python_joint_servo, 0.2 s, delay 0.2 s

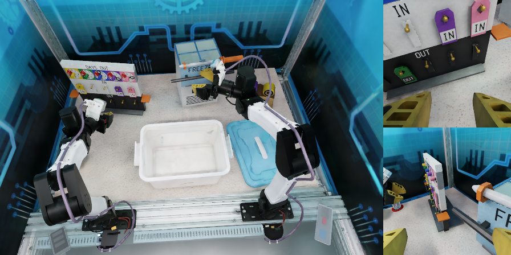R joints 15 97 69 23 -48 0, 431 -60 301, 45 89 -5, 89 -45 -7, 73. L joints 16 77 41 7 31 25, 394 329 169, 86 -29 -43, -38 -91 -15, 37. Camera -183 2 945, 53 -3 -85, -5 -100 0
right.servo_j([0.261, 1.691, 1.203, 0.397, -0.836, 0.008])
right.gripper.move(0.073)
left.servo_j([0.283, 1.352, 0.718, 0.118, 0.549, 0.445])
left.gripper.move(0.037)

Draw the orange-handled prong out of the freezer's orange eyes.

right.servo_j([0.212, 1.664, 1.218, 0.410, -0.881, -0.263])
right.gripper.move(0.074)
left.servo_j([0.134, 1.378, 0.871, 0.002, 0.572, 0.601])
left.gripper.move(0.036)
